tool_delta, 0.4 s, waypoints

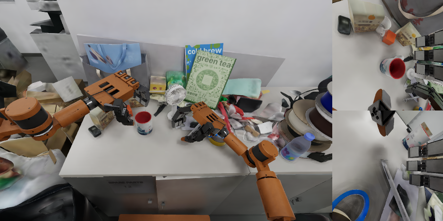R 86 617 442, -50 81 -31, 3 -34 -94, 66, tips -132 -48 136, -169 -123 131, -144 -151 130, -123 -178 113. L -142 493 450, -3 99 -11, -10 10 99, 92, tips -133 47 138, -184 152 124, -160 181 123, -132 205 111. Base. Head 0 46. Camera 664, 1 72 69, 100 -1 0

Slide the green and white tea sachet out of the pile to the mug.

R495505505500500500499t500500500i500500500m501500500r500500499 L500500500500500500499t500500500i500500500m500500500r499501500 B500500500 E500500
